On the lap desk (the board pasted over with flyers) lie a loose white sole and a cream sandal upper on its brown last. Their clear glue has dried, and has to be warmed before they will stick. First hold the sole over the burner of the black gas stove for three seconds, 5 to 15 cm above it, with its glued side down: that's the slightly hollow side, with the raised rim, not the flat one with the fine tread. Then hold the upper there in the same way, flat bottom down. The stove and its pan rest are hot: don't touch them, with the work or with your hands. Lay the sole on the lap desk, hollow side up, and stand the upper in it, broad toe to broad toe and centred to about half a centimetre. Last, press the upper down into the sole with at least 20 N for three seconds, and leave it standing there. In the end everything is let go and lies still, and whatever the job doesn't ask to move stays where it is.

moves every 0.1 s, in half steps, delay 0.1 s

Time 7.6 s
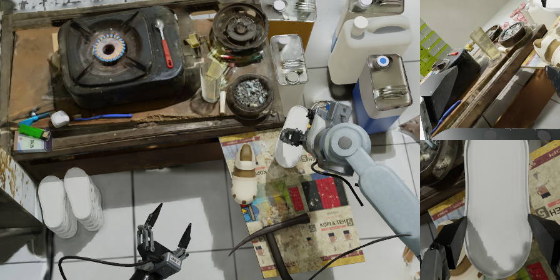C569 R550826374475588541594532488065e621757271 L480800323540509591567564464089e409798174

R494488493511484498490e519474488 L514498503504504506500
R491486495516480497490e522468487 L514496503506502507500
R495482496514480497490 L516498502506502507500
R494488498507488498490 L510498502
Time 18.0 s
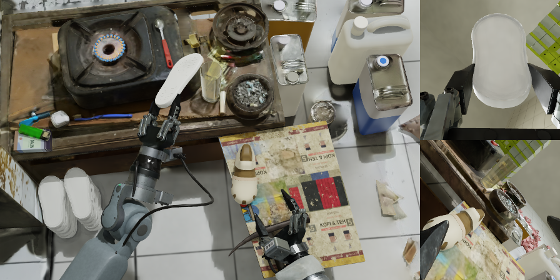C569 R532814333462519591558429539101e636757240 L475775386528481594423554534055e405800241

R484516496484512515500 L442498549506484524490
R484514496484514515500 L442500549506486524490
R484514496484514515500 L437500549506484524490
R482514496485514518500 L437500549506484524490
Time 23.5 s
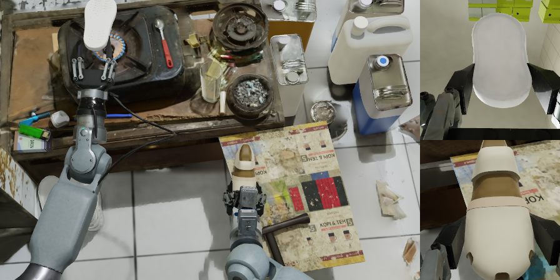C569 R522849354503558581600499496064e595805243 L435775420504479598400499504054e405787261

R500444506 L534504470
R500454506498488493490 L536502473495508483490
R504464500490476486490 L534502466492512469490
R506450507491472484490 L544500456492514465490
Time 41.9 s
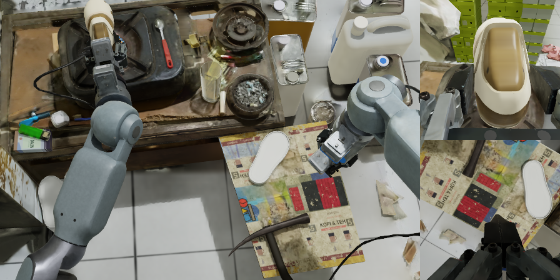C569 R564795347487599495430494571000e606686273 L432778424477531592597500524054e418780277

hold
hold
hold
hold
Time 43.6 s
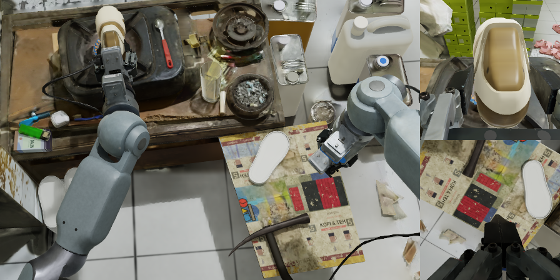C569 R564795347487599495430494571000e606686273 L442779416483533593598500518054e416783273

L562502453499514502490
L562502453499514502490
L563506451497512501490
L560506452498512499490e474492488
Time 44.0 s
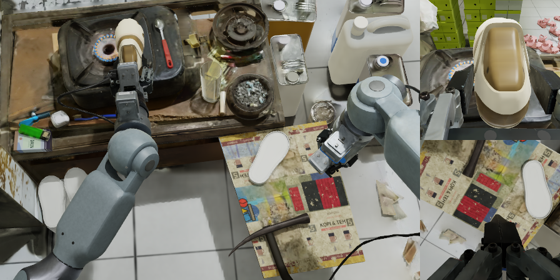C569 R564795347487599495430494571000e606686273 L453779407490533594599501510054e412784270

L563504451498514499490e467482492
L558500453499512502490
L562496453500514500490
L563506451498514499490e482490496
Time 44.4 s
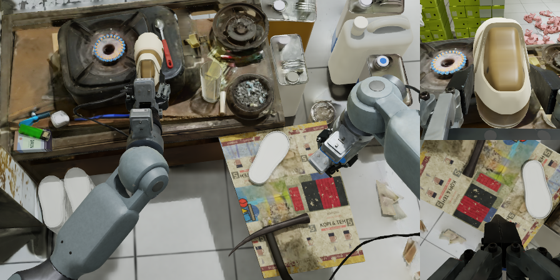C569 R564795347487599495430494571000e606686273 L464779398498534594600501501054e408782268

L560510452498512499490e477484498
L559504456499512502490
L563504455500514500490
L562512454498514499490
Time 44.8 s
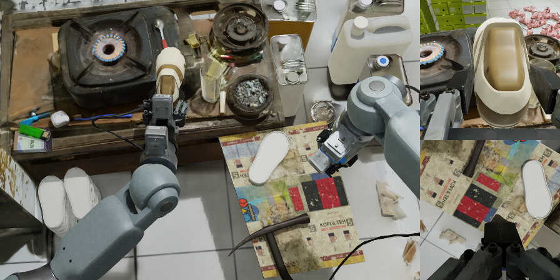C569 R564795347487599495430494571000e606686273 L475780390506535594600501493054e406781267

L562518453497512501490e490488503
L563522457497512501490e489484507
L561518461500514500490
L559524462500514500490
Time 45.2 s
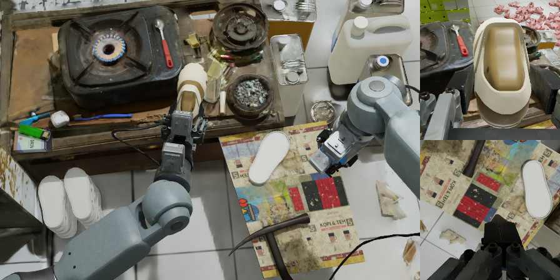C569 R564795347487599495430494571000e606686273 L487784382514536592599501485054e405781268

L561530463500512500490
L563538463498512499490e505502504
L564538464498514499490e504498506
L560538471498514499490
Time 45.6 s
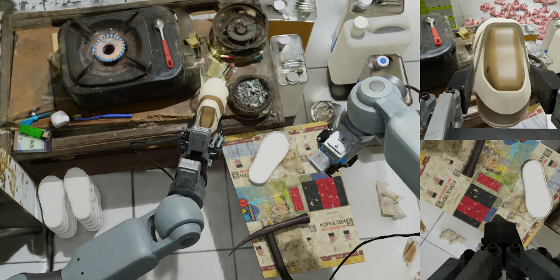C569 R564795347487599495430494571000e606686273 L498791375522536591597501477054e406782267

L556540474500512500490
L559548473498512499490
L558554475498514499490
L554552480498512499490
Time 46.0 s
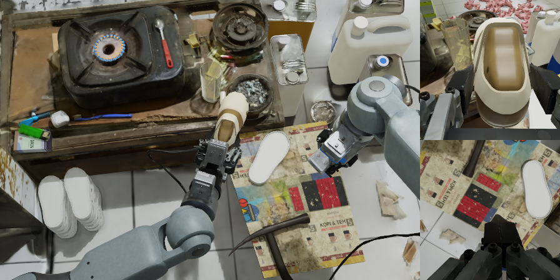C569 R564795347487599495430494571000e606686273 L509798371530535589595501468054e408784267

L550558480498512499490
L554558480498512499490
L549560482497512501490
L551560483498512499490
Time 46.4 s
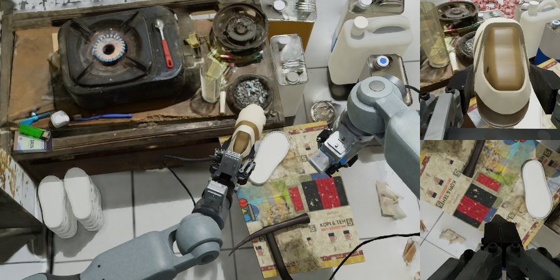C569 R564795347487599495430494571000e606686273 L519809367537536586592500460054e411786267

L546562485498512499490
L545566487498512499490
L541564492500512500490e524526487
L536562494500510500490e524526487
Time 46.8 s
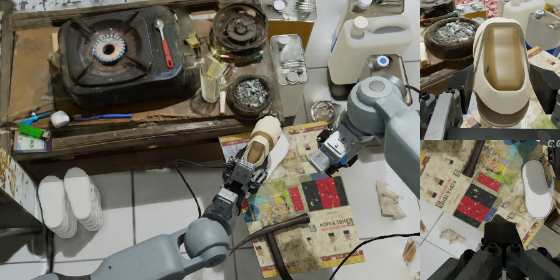C569 R564795347487599495430494571000e606686273 L528820366544535582588501452054e415789267

L527558495498508499490
L522544498498506499490
L514526497
L511522498
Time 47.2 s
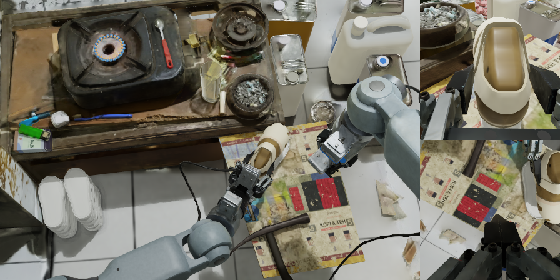C569 R564795347487599495430494571000e606686273 L532829366547536581586500449054e418791266

L513524500500504500490
L511526500
L509522499
L509516499
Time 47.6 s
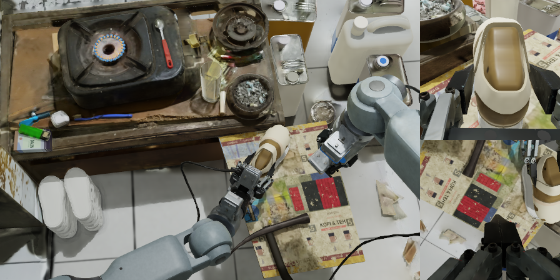C569 R564795347487599495430494571000e606686273 L532832367548535580586501448054e419792266

L510518497
L509518499
L511518498
L510512495
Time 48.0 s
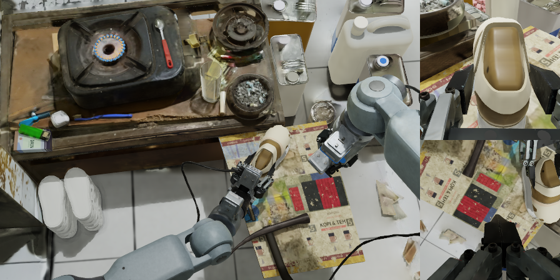C569 R564795347487599495430494571000e606686273 L533835368548535580586501448054e420793266

L507506494
L507502494
L507502494
L507500494
L508500495
L506500496
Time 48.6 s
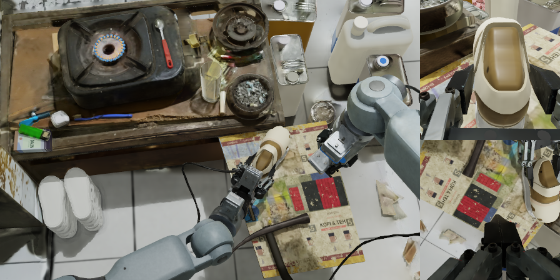C569 R564795347487599495430494571000e606686273 L534836367548536580585501448054e421793266

L505500498
hold
hold
hold
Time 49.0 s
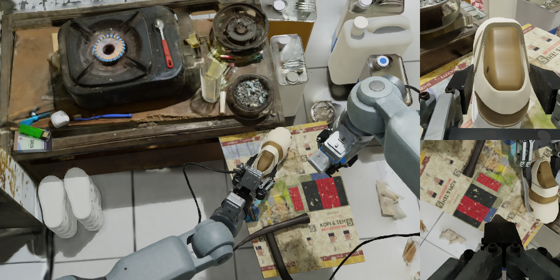C569 R564795347487599495430494571000e606687274 L534836367549535580585500448054e421793266

hold
R479518509 L495518502
R460534522 L490536503500502500490
R451546524 L489536502
R454546528 L491526501
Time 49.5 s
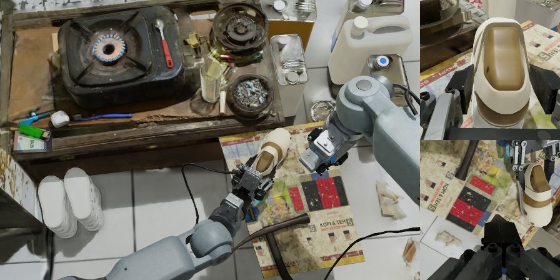C569 R557801351487599495430494571000e601689279 L534840367550535579585500447054e421794265

R454546528 L495514502
R454544528e471536538 L498514499
R454546526e474540537 L501508498
R454548526 L499508497
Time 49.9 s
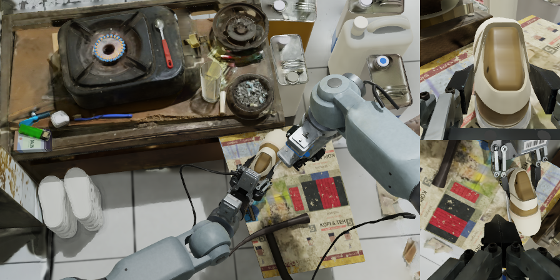C569 R547810356487599495430494571000e594694287 L533842368549535580585500447054e421794265

R457550525 L499506497
R461552526 L499506497
R477532515 L499506497
R481530512 L499506497
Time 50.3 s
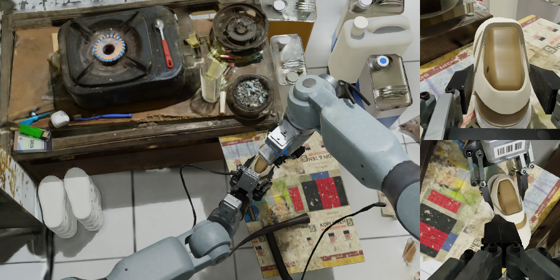C569 R540819360487599495429495571000e587701293 L533842368549535580585500447054e421794265

R479532516 L499506497
R477538511 L499504497
R489520507e497522509 L500504500
R496518505e504520506
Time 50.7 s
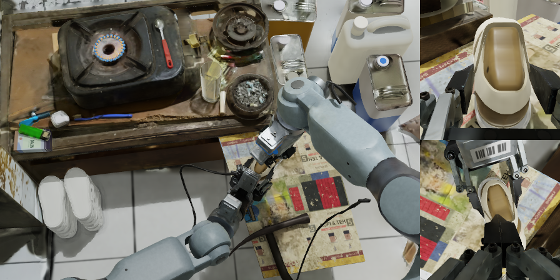C569 R536824362487599495429495571000e584705296 L533842368550535579585500447054e421794265

R499520504
R499524502
R499520502
R499518502
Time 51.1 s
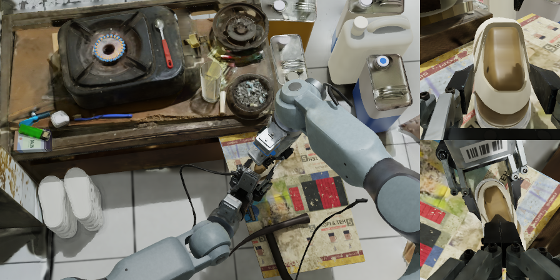C569 R535828363487599495430494571000e584708297 L533842368550535579585500447054e421794265

R499516502
R499516502
R501516503
R504512501
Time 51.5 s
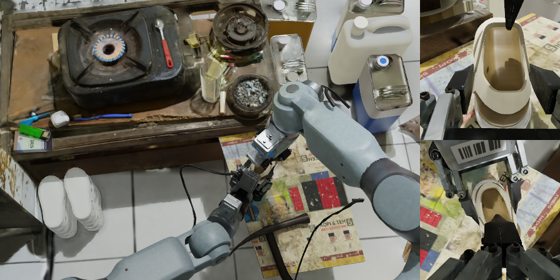C569 R535831363487599495430494571000e583710298 L533842368549535579585500447054e421794265

R502506501
hold
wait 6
R499512502
R499522504 L500502500
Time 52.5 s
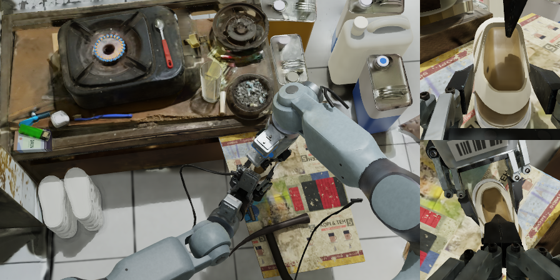C569 R535832363487599495430494571000e582711298 L533842368549535579585500447054e421794265

R500518500
R503512497 L498510499
R504512495 L496514499497500501490
R505512493 L497514497
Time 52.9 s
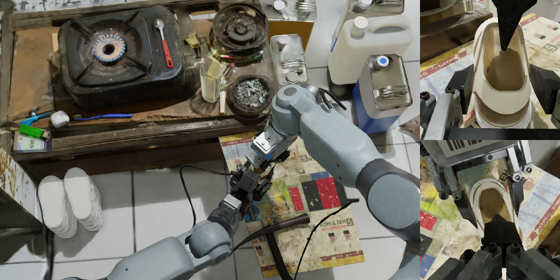C569 R535835364487599496430494571000e582712299 L533843368550535579585500447054e422794265

R508514490496500499500 L493518495
R511518487 L491522495497500503490
R511520487 L492524493
R513524483497500497500 L490528492496500505490
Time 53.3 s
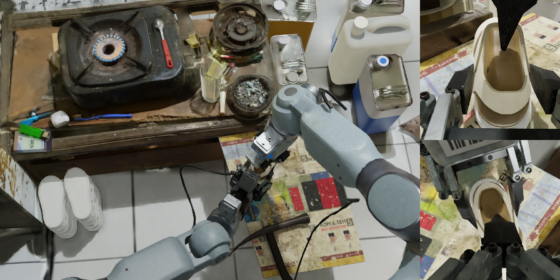C569 R535835364487599495430494571000e582712299 L533843368550535579585500447054e422794265

R515528482495500496500 L488534491494500504490
R515528482495500496500 L488532491494500504490
R515526482495502496500 L488532491496500505490
R515526482 L488532491496498505490
R515528482 L488532491494498504490
R515526482 L488532491494500504490
R515526482 L488532491494500504490
R515526482 L488532491494500504490
R515526482 L488532491496500505490
R515526482 L488532491496500505490
R515526482 L488532491494500504490
R515526482 L488532491494500504490
R515526482 L488532491494498504490
R515526482 L488532491493498506490
R515526482 L488532491495500507490
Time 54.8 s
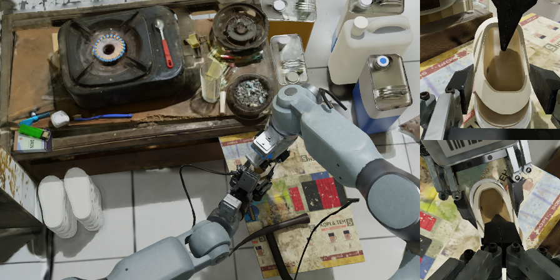C569 R535835364487599495430494571000e582712299 L533843368550535579585500447054e422794265

R515526482 L489532490496500505490
R515526482 L488532491494500504490
R515526482 L488532491494500504490
R515526482 L488532491494500504490
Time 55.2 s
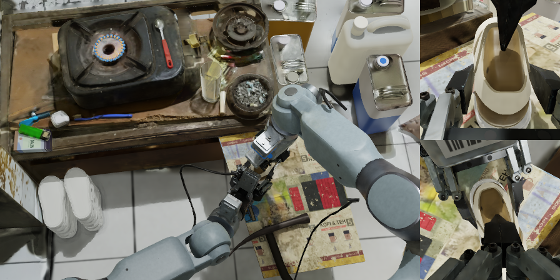C569 R535835364487599495430494571000e582712299 L533843368550535579585500447054e422794265

R515526482 L488532491496500505490
R515526482 L489532490496500505490
R515526482 L489532490494500504490
R515526482 L488532491494500504490
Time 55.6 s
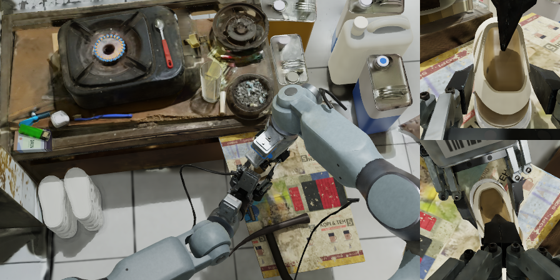C569 R535835364487599495430494571000e582712299 L533843368550535579585500447054e422794265

R515526482 L488532491494500504490
R515526482 L489532490494500504490
R515526482 L489532490496500505490
R515526482 L488532491496500505490
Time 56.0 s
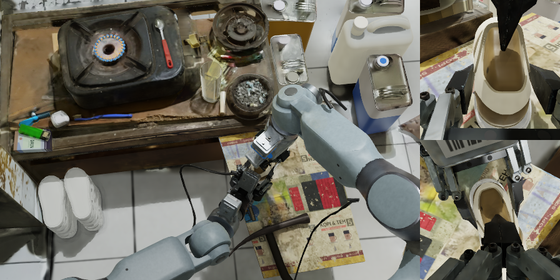C569 R535835364487599495430494571000e582712299 L533843368550535579585500447054e422794265

R515526482 L488532491494500504490
R515526482 L489532490494500504490
R515526482 L489532490494500504490
R515526482 L488532491494500504490
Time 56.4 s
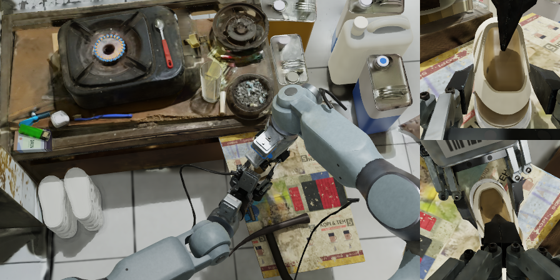C569 R535835364487599495430494571000e582712299 L533843368550535579585500447054e422794265

R515526482 L488532491494500504490
R515526482 L489532490496500505490
R515526482 L489532490496500505490
R515526482 L489532490494500504490
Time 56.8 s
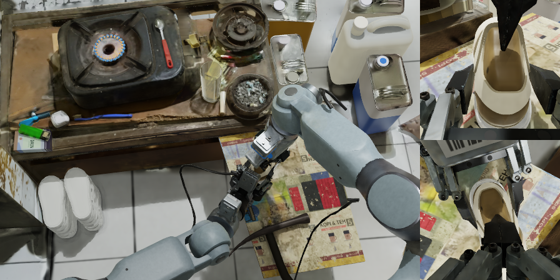C569 R535835364487599495430494571000e582712299 L533843368550535579585500447054e422794265

R515526482 L489532490494498504490
R515526482 L488532491494498504490
R515526482 L489532490494500504490
R515526482 L489532490494500504490
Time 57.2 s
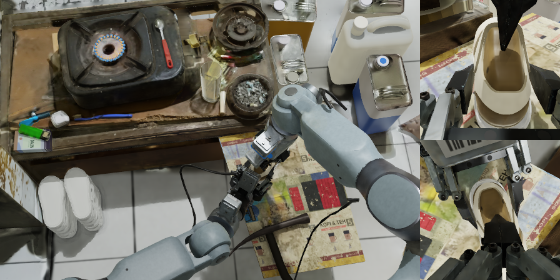C569 R535835364487599495430494571000e582713299 L533843368550535579585500447054e422794265

R515526482 L489532490494500504490
R515526482 L489532490494500504490
R515526482 L489532490496500505490
R515526482 L489532490496500505490
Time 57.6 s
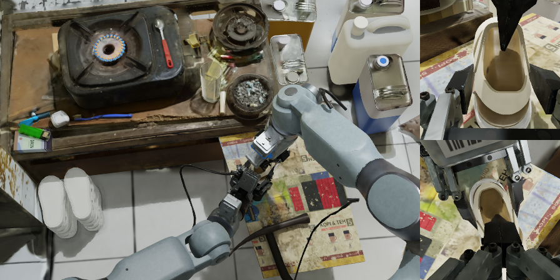C569 R535835364487599495430494571000e582712299 L533843368550535579585500447054e422794265

R515526482 L489532490494500504490
R511516487497500497500 L492520493497500503490
R505506491499500497500 L495508496
R504498495 L497502497499500502490
R501490498500498500500 L499496497
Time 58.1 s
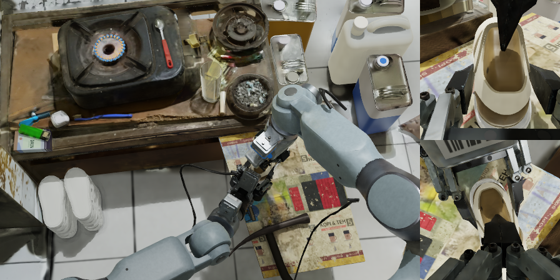C569 R535835364487599495430494572000e582712299 L533843368550535579585500447054e422794265

R501476498 L499496497500500500540
R500462500 L497498497500500500540
R510446502 L487492483500500500540
R517438500e532478482 L478484468500500500525
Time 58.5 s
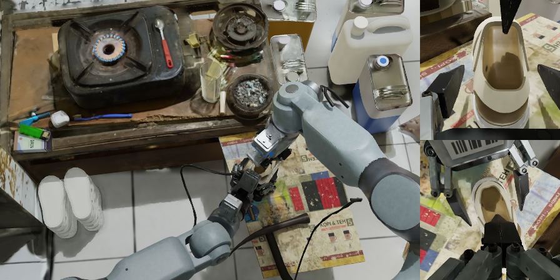C569 R536828363487599495430495571000e584709297 L532842367550536579585500447091e419794264

R532440501e540480478 L470472453500500500511
R536446500 L471462447
R547452500500500500540 L473450447
R551454500500500500540 L476444451e457498465
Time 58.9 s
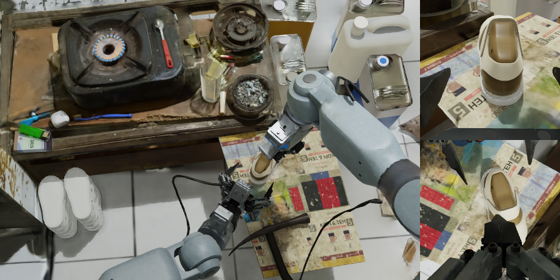C569 R543817364487599495430494571007e590705294 L526836357549537579585501447101e411793260

R547464500500500500540 L482444461e467500469
R540470500500500500540 L485450471
R522484499500500500540 L490468486
R508492501500500500540 L495486496
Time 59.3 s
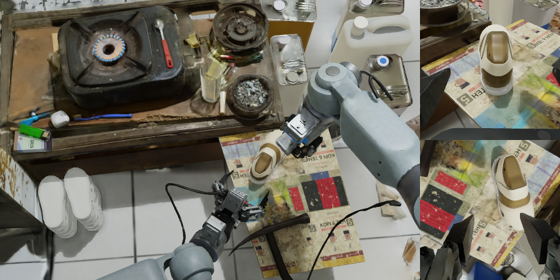C569 R551812364487599495430494571066e594703291 L523827351550536579585500447101e406792256

R501498498500500500535
R501498498500500500522 L496500500
R501498498500500500510 L496498500
L497498501
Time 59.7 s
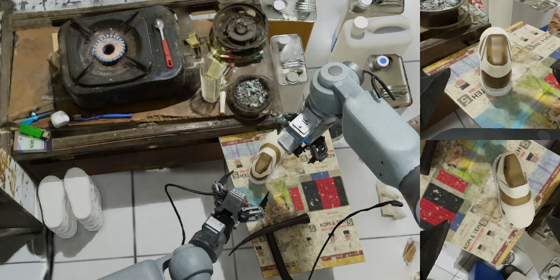C569 R551812364487599495430494571101e595702291 L523827351550536579585500447101e405792255

hold
hold
hold
hold
